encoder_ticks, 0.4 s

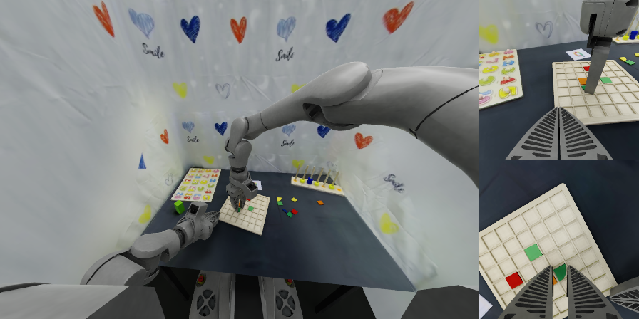R joints 36 1 -131 -71 -26 55 27, 312 32 26, 0 0 -100, -65 76 0, 25. L joints 110 24 -1 -148 -15 50 -7, 275 132 26, 74 -34 -58, -42 -91 -1, 0. Base. Camera -116 25 582, 84 1 -54, 0 -100 0
2454,2064,562,1241,1748,2676,2350,25,3300,2322,2037,365,1880,2614,1966,0,0,0,2048

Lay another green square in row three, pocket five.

2455,2054,562,1237,1736,2677,2341,26,3300,2322,2037,365,1880,2614,1966,0,0,0,2048
